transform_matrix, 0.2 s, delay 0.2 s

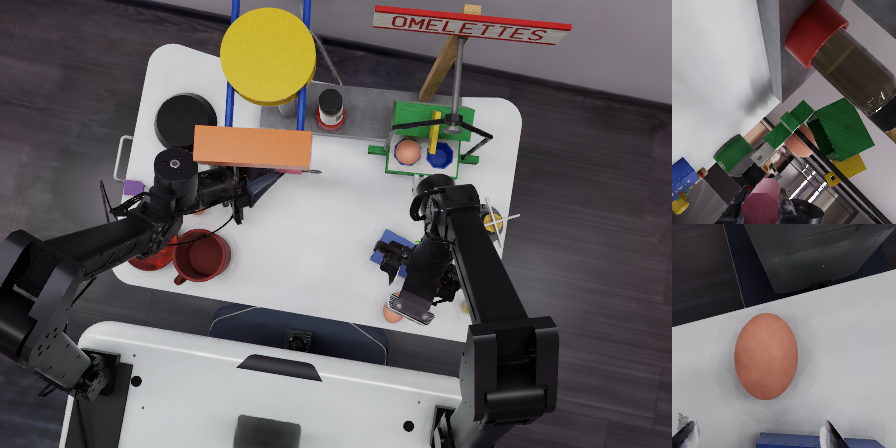R 221 -197 72, -53 14 -83, 27 96 -1, 57. L 382 57 103, 45 -79 -41, 71 5 70, 15. Camera 262 -67 999, 5 1 -100, 16 -99 0
right matrix: -0.802 0.267 -0.534 0.221 0.230 0.964 0.137 -0.197 0.551 -0.013 -0.835 0.072; gripper: 0.057
left matrix: 0.539 0.709 0.454 0.382 0.606 0.047 -0.794 0.057 -0.584 0.703 -0.405 0.103; gripper: 0.015

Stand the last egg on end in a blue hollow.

right matrix: -0.786 0.272 -0.555 0.217 0.228 0.962 0.149 -0.196 0.574 -0.010 -0.819 0.074
left matrix: 0.538 0.710 0.454 0.382 0.607 0.047 -0.793 0.057 -0.585 0.703 -0.405 0.103; gripper: 0.000
